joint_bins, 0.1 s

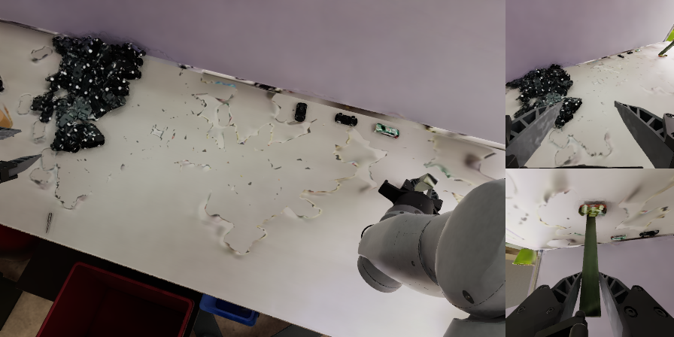R joints 27 -83 -91 -106 6 52 8, 536 -303 172, 83 -30 -47, 34 94 -1, 24. L joints 152 -23 -139 -82 -54 4 -50, 360 515 197, 75 -37 -55, -45 -89 -1, 83. Camera 156 -51 848, 41 13 -90, 30 -95 0

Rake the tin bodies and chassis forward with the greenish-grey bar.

134 128 130 117 129 129 129 0 128 128 128 128 128 128 128 255
